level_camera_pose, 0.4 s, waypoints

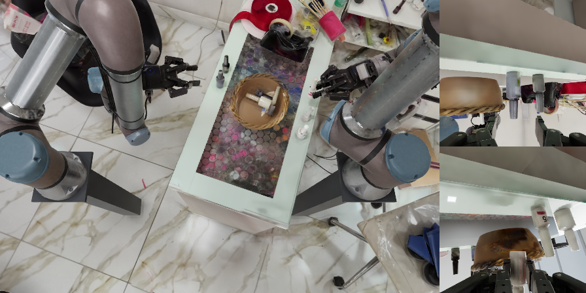R 310 809 464, -91 34 -23, 17 -19 -97, 21. L -71 811 524, 97 18 18, -17 -3 98, 51. Camera 897, 1 95 33, 100 -1 0
R578702366409534477517481403021 L482703381597518518483497598051

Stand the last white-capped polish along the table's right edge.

R582716367404522484517499401000 L482703381597518518482497598051
